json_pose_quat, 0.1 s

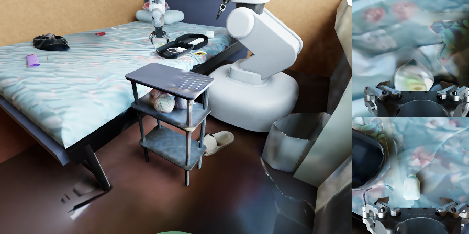R 350 -360 149, 37 17 -91, 41 -91 0, 103. L 566 105 23, 33 -39 -86, -80 -60 -4, 103. Camera -347 1148 407, 47 -63 -61, -81 -59 -2
{"right": {"position": [0.350, -0.360, 0.149], "rotation": [0.044, -0.956, -0.206, -0.205], "gripper": 0.103}, "left": {"position": [0.566, 0.105, 0.023], "rotation": [0.101, 0.860, -0.438, 0.242], "gripper": 0.103}}

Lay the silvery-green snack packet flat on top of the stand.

{"right": {"rotation": [0.045, -0.956, -0.206, -0.204]}, "left": {"position": [0.569, 0.102, 0.018], "rotation": [0.102, 0.860, -0.436, 0.244]}}
